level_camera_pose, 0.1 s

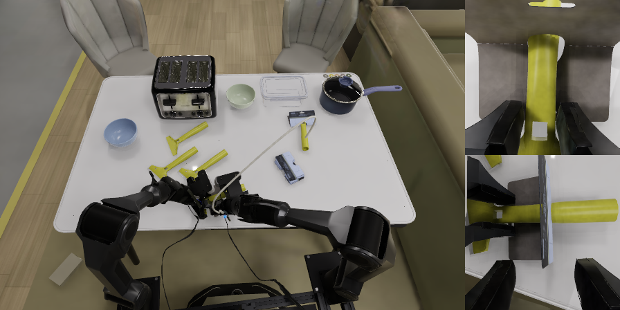R -6 806 332, -24 87 42, 93 8 36, 44. L -81 881 373, 51 84 20, 36 -1 -93, 23. Camera 906, 0 84 54, 100 0 0
R498702333476587542593508536044 L480720343551584520536499407023

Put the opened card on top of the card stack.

R496703338473586544592511537044 L480720343551584520536499407000
